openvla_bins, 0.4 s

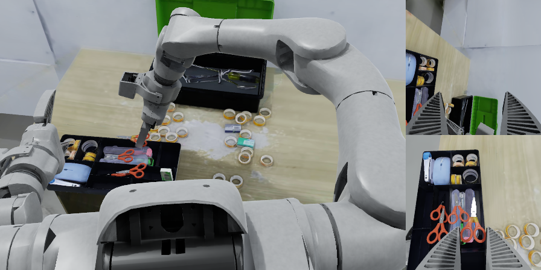R -170 3 1070, -33 58 75, 14 -75 65, 49. L -325 -35 857, -10 -47 88, -5 -88 -48, 119. Camera 903, 0 -65 -76

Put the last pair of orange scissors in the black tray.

122 134 129 128 124 125 97 128 128 128 128 128 128 253
